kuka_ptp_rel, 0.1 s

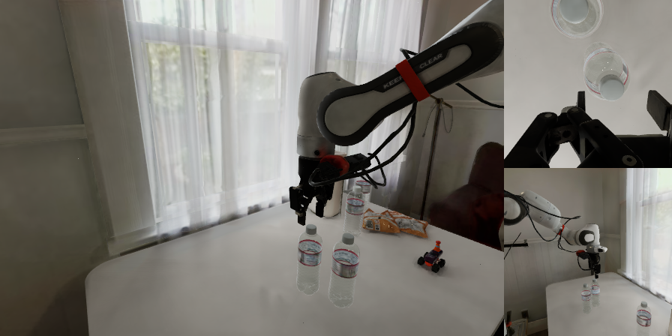R joints 7 8 12 -114 -3 122 20, 554 178 225, 0 0 -100, 1 100 0, 64. Camera 176 628 536, 78 -55 -29, -58 -82 -1

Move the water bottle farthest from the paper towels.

PTP_REL {A1 -0.02, A2 0.51, A3 -0.03, A4 -0.69, A5 -0.17, A6 1.16, A7 0.08}
GRIP(64.4)
